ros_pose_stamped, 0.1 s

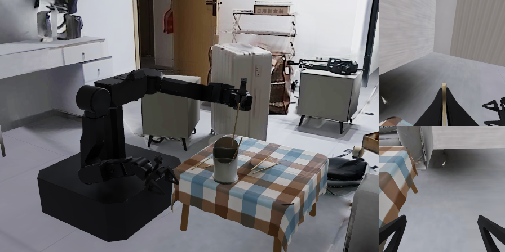R 554 -228 40, 93 0 -36, -1 -100 -3, 99. L 723 59 352, 36 -93 5, -93 -36 11, 4. Base. Camera 1410 -1405 845, -51 79 -34, 84 54 0
right_pose: {position: {x: 0.5544, y: -0.2276, z: 0.0403}, orientation: {x: -0.824, y: 0.013, z: -0.567, w: 0.008}}
right_gripper: {position: 0.0995}
left_pose: {position: {x: 0.7228, y: 0.0589, z: 0.3519}, orientation: {x: 0.590, y: -0.356, z: 0.574, w: 0.442}}
left_gripper: {position: 0.0040}
base: {forward: 0.0000, left: 0.0000, turn_left: 0.000}

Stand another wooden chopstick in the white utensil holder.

right_pose: {position: {x: 0.5546, y: -0.2276, z: 0.0404}, orientation: {x: -0.823, y: 0.013, z: -0.567, w: 0.008}}
left_pose: {position: {x: 0.7195, y: 0.0565, z: 0.3196}, orientation: {x: 0.595, y: -0.361, z: 0.570, w: 0.437}}
left_gripper: {position: 0.0000}
